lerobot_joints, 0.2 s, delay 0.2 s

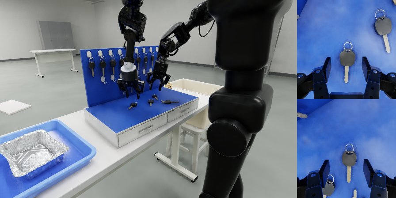R joints 80 -9 -22 67 -4 -4 -39, 409 -57 122, 22 9 -97, -46 -87 -18, 57. L joints -77 6 19 -48 -70 33 22, 405 118 122, 16 -27 -95, -89 -45 -2, 56. Camera -186 624 410, 64 -67 -36, -72 -69 0
{"right_j1.pos": 79.9, "right_j2.pos": -8.6, "right_j3.pos": -21.8, "right_j4.pos": 66.8, "right_j5.pos": -4.1, "right_j6.pos": -4.0, "right_j7.pos": -39.4, "right_grip.pos": 65, "left_j1.pos": -76.8, "left_j2.pos": 6.4, "left_j3.pos": 18.7, "left_j4.pos": -48.3, "left_j5.pos": -69.9, "left_j6.pos": 32.8, "left_j7.pos": 22.2, "left_grip.pos": 64}

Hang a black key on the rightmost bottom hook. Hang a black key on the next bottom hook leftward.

{"right_j1.pos": 81.7, "right_j2.pos": -5.4, "right_j3.pos": -25.3, "right_j4.pos": 61.4, "right_j5.pos": 3.3, "right_j6.pos": -0.4, "right_j7.pos": -39.7, "right_grip.pos": 66, "left_j1.pos": -77.3, "left_j2.pos": 1.6, "left_j3.pos": 21.4, "left_j4.pos": -39.8, "left_j5.pos": -67.7, "left_j6.pos": 32.0, "left_j7.pos": 30.5, "left_grip.pos": 65}
